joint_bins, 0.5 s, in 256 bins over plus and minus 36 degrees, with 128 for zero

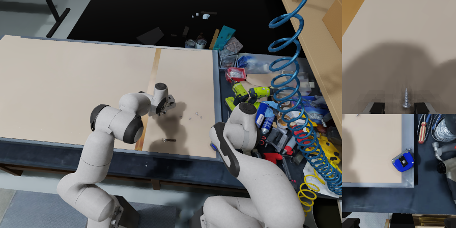R joints 1 -38 -1 -158 1 120 45, 330 -301 264, -1 2 -100, 0 -100 -2, 78. L joints -24 42 4 -100 -4 141 -3, 622 71 17, 0 0 -100, 50 -86 0, 28. Camera -127 -40 1154, 55 3 -83, 9 -100 2

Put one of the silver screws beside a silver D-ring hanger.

128 128 128 128 128 128 128 255 131 129 125 130 129 127 129 56
